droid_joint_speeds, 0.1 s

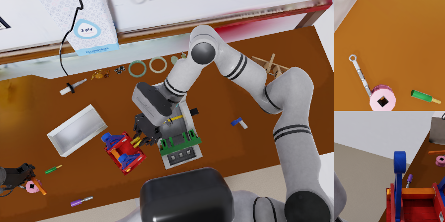R joints 70 94 -105 -74 103 94 -55, 239 55 259, -37 56 -75, 88 46 -9, 20. L joints -5 -62 91 81 98 93 -212, 224 437 109, -2 -16 -99, 57 -81 12, 8. Camera 118 7 975, 25 -6 -97, -22 -97 0

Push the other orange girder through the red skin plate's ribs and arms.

[0.47, 0.23, 0.03, 0.36, 0.00, -0.06, 0.36, 1.00, -0.71, 0.05, 0.11, 0.07, -0.22, 0.47, -0.50, 1.00]
